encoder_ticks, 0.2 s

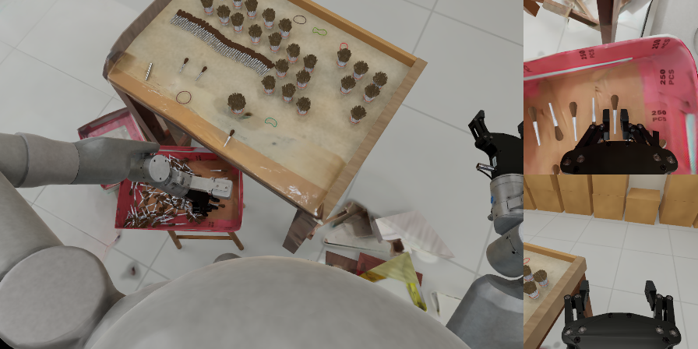R joints 11 11 0 -116 9 53 7, 568 -231 199, 95 15 -27, 16 -99 1, 69. L joints -68 69 126 -97 -38 4 -19, 275 261 -165, 12 -46 -88, -97 -26 0, 13. Camera 114 41 791, 29 13 -95, 42 -91 0
2178,2176,2050,728,2154,2647,2132,69,1278,2836,3484,942,1613,2096,1829,13

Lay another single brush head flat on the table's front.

2178,2176,2050,728,2154,2647,2132,69,1283,2832,3484,947,1612,2092,1832,12
